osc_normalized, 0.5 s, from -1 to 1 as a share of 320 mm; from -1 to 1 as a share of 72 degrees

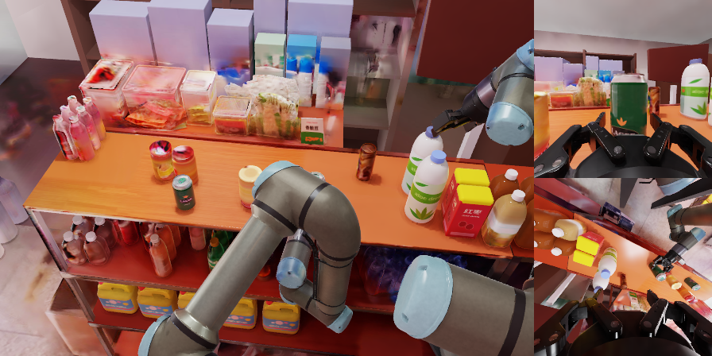R 373 -352 415, 46 5 -89, -2 100 4, 88. L 555 -96 82, 84 -54 0, -54 -84 0, 88. Camera -331 309 1094, 69 -20 -70, -28 -96 0

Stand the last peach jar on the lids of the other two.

[0.000, 0.000, 0.000, 0.000, 0.000, 0.000, -1.00, -0.188, 0.120, 0.175, 0.000, 0.000, 0.000, -1.00]
